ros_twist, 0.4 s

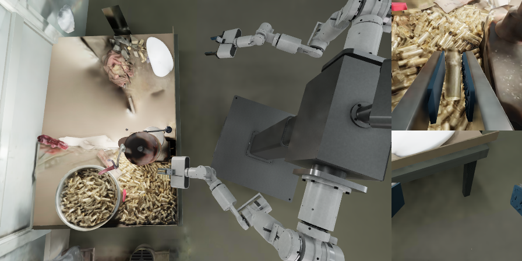R 526 -413 160, 76 1 -65, 0 -100 -2, 94. L 554 358 120, 81 25 -53, 30 -95 1, 14. Base. Camera 373 277 1466, 5 -15 -99, -94 -33 0

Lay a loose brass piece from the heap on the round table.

right_twist: {linear: {x: 0.000, y: 0.000, z: 0.000}, angular: {x: 0.00, y: 0.00, z: 0.00}}
right_gripper: {position: 0.094}
left_twist: {linear: {x: -0.014, y: -0.046, z: 0.021}, angular: {x: 0.02, y: -0.05, z: -0.08}}
left_gripper: {position: 0.000}
cmd_vel: {linear: {x: 0.000, y: 0.000}, angular: {z: 0.000}}
